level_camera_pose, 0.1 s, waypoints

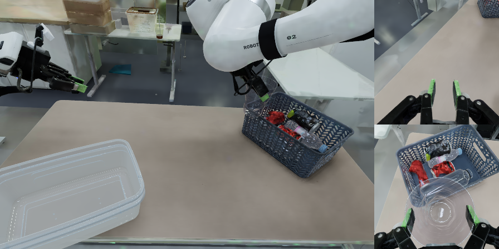R 244 320 584, 64 75 17, 25 0 -97, 87. L -310 333 584, 68 60 43, 54 0 -84, 34. Camera 552, 4 62 78, 100 -6 0
R561580396564575517525500403087 L423583396568560543554500416034

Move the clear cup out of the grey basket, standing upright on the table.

R548584399562575523535499406088 L423583396567561543554500416034
